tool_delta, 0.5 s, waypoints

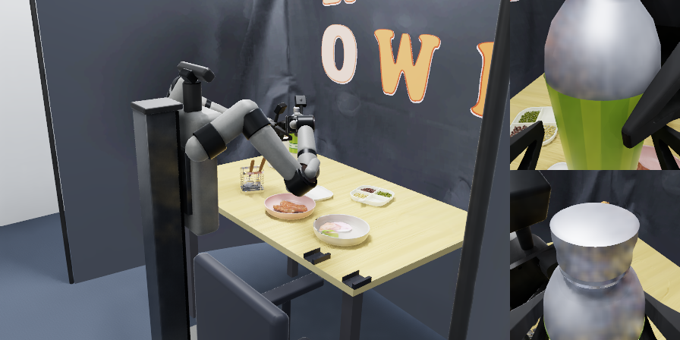R 165 531 1973, -8 26 96, 100 0 8, 61. L 164 573 1969, 77 10 -64, -64 0 -77, 89. Base. Camera 843, 0 34 94, 100 0 0

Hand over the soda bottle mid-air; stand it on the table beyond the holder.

R500501500500500500459 L502503510499500500459 B500500500
